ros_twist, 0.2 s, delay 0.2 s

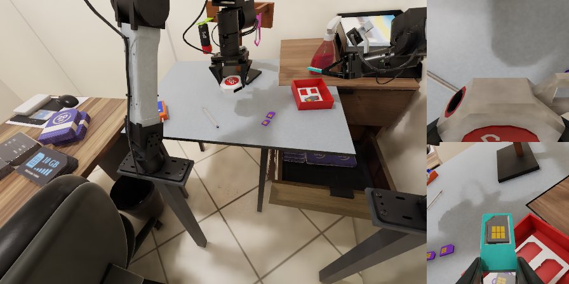R 392 -137 102, 25 89 -37, 85 -39 -35, 27. L 300 148 105, -19 -5 -98, -5 -100 6, 72. Camera -241 4 438, 62 29 -73, 28 -95 -14

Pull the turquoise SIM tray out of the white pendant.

right_twist: {linear: {x: 0.016, y: -0.001, z: -0.035}, angular: {x: 0.01, y: 0.00, z: 0.02}}
right_gripper: {position: 0.020}
left_twist: {linear: {x: 0.000, y: 0.000, z: 0.000}, angular: {x: 0.00, y: 0.00, z: 0.00}}
left_gripper: {position: 0.031}
